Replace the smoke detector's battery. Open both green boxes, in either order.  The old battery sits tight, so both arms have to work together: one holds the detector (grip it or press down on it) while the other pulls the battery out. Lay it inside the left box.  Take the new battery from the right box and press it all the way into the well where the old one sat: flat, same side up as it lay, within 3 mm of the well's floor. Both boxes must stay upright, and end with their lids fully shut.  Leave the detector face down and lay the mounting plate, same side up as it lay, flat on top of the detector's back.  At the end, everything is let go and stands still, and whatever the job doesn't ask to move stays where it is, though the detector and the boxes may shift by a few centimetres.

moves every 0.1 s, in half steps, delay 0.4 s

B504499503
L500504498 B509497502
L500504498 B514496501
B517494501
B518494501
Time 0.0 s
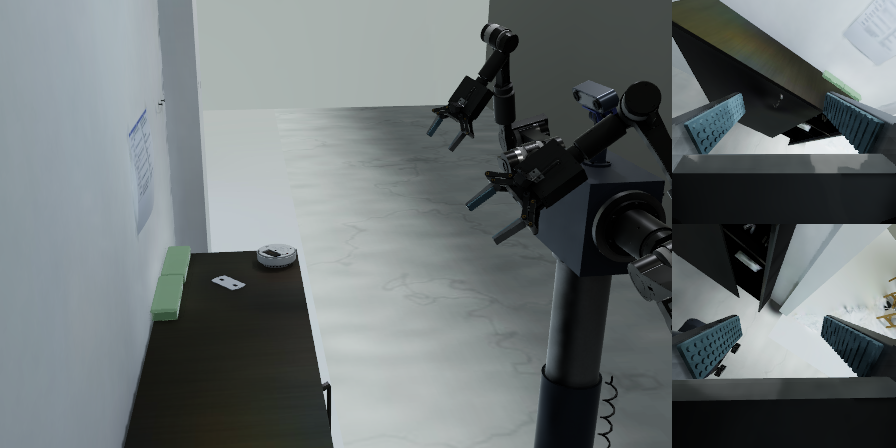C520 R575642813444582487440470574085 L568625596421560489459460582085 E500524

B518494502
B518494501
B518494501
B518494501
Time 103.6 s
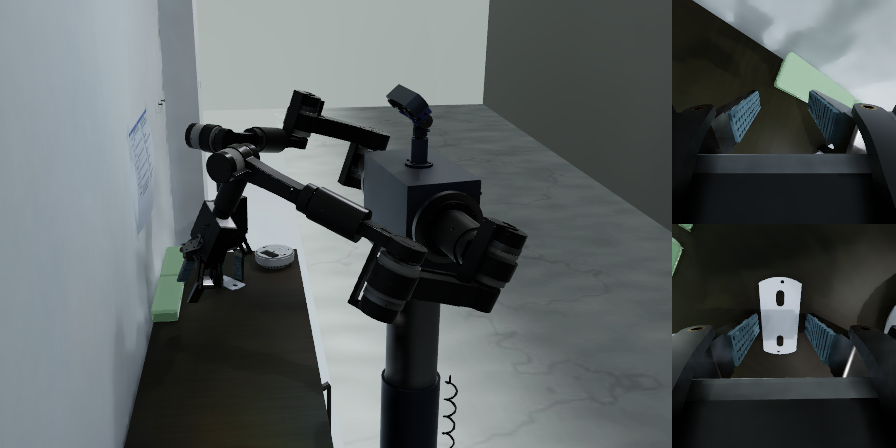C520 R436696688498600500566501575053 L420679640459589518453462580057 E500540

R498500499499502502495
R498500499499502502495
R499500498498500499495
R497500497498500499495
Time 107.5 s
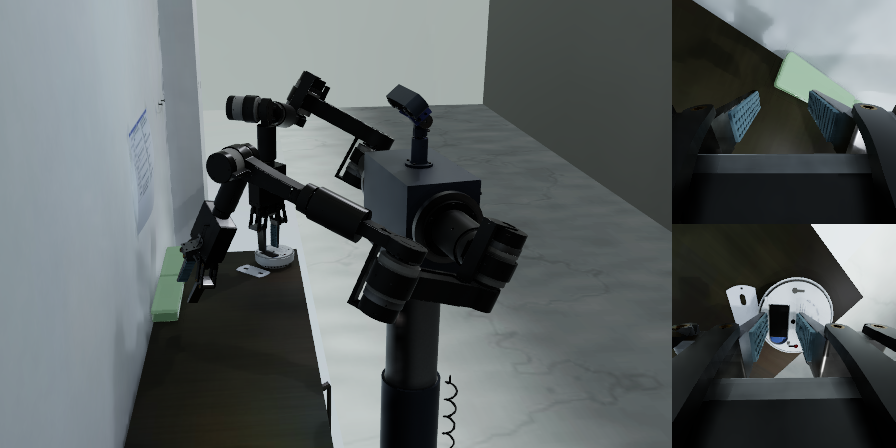C520 R457683716499600500567500574033 L420679640459589518453462580057 E500540

R500500500500500500495
R500500500500500500495
hold
hold
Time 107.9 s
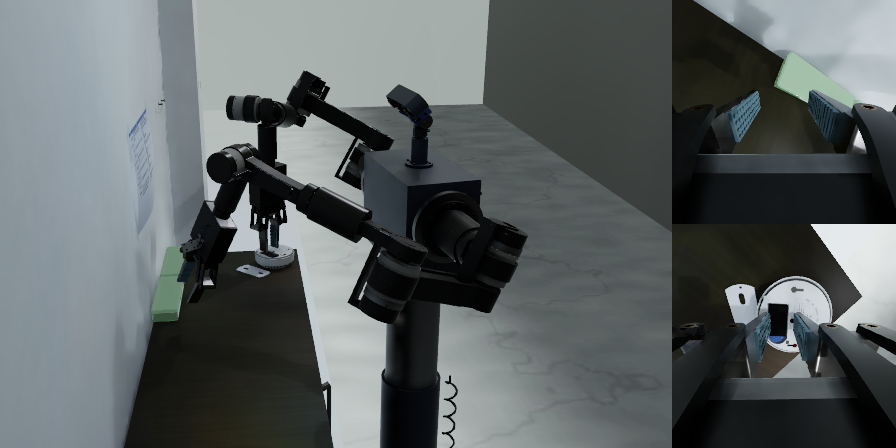C520 R458684717499600501567500574025 L420679639459589518453462580057 E500540

hold
hold
R492500491500498500495
R485500481500494500495
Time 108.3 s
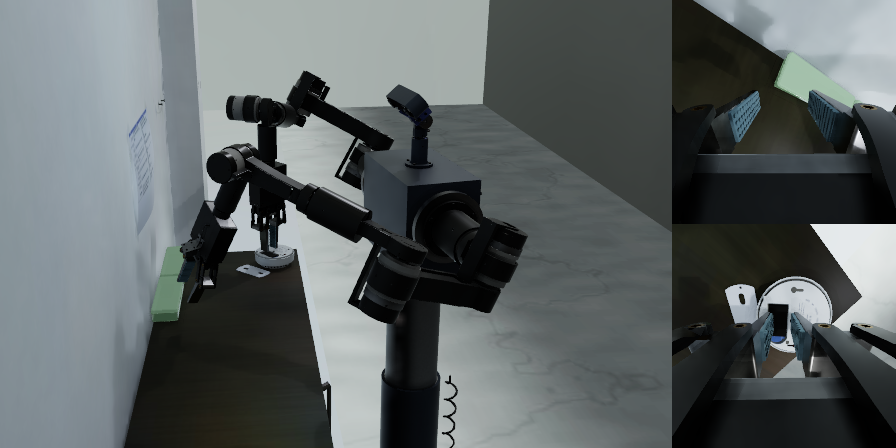C520 R458684717499600501567500574021 L420679639459589518453462580057 E500540

R484500478500494500495
R484500478500494500495
R488500486500496500495
R488500486501496498500
R483498480501494498500
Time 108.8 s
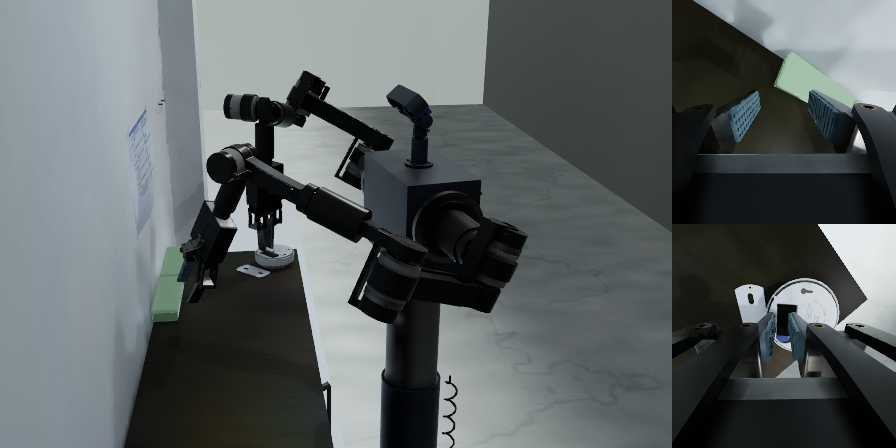C520 R456683714498600500565501576015 L420679639459589518453462580057 E500540

R484500478500494500500
R485500479
R488500484500496500500
R491508489500498500495
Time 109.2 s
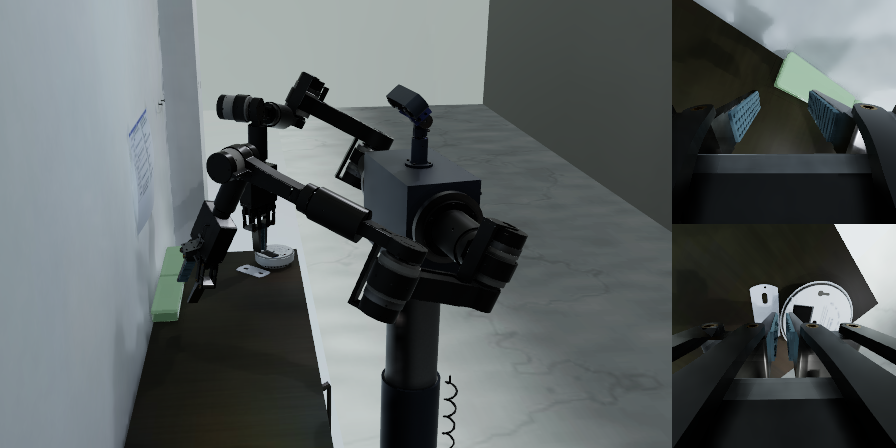C520 R452682710499600500561501579009 L420679640459589518453462580057 E500540

R492514491500500500495
R494514492500500500495
R494514492
R495510494
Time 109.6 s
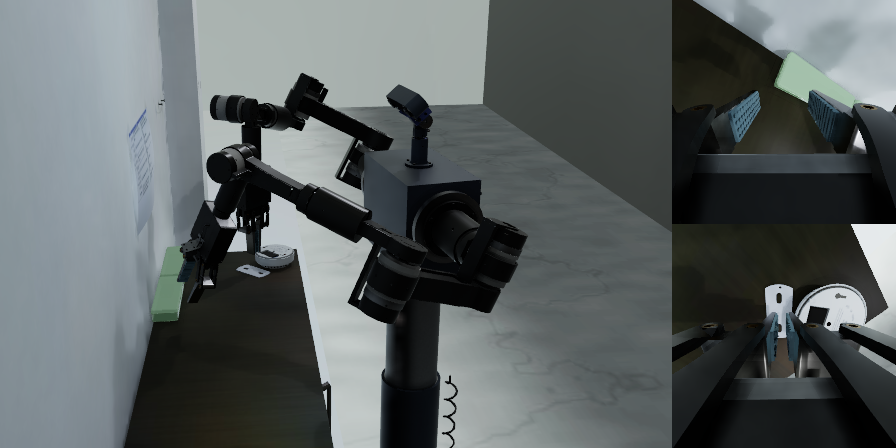C520 R449683707499600500559500581006 L420679640459589518453462580057 E500540

R498510499
R500512500500500500507
R500512500
R500510500
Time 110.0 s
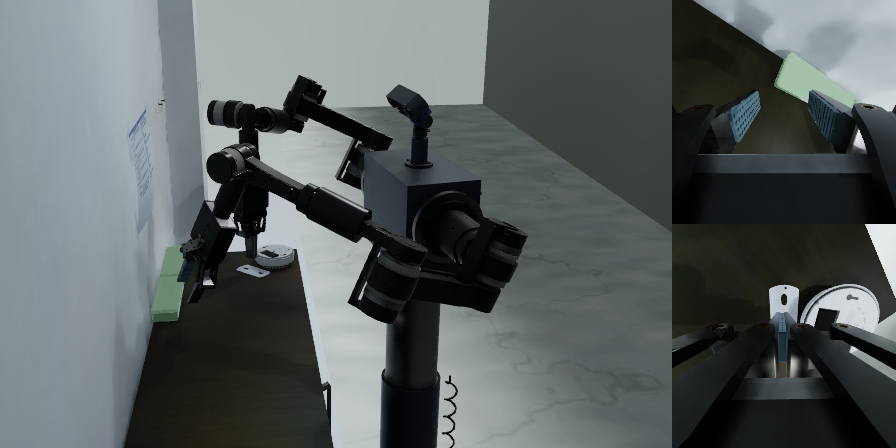C520 R448686705499600501559500581000 L420679640459589518453462580057 E500540

R500510500
R500510500
R500508500
R500506500
